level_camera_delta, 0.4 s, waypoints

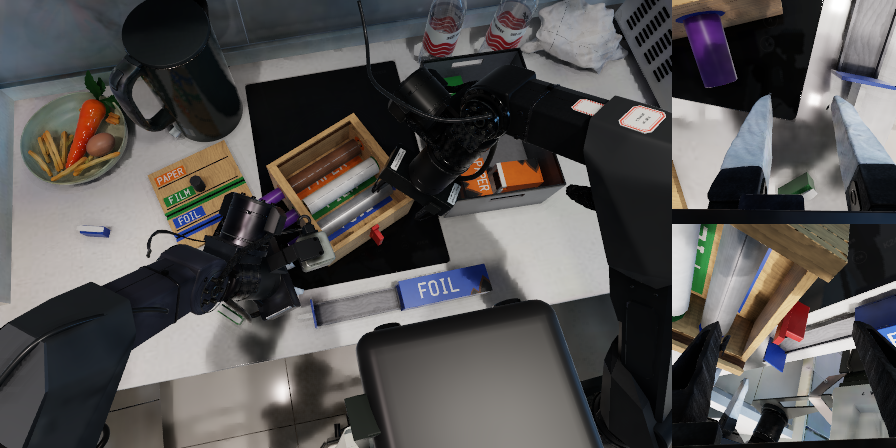R 98 613 223, -31 94 -12, 85 21 -48, 71. L -66 655 115, 32 94 14, 38 1 -93, 31. Camera 743, 0 96 29, 100 0 0

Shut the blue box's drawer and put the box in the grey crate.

R528502470512451503501 L486536444511522462501
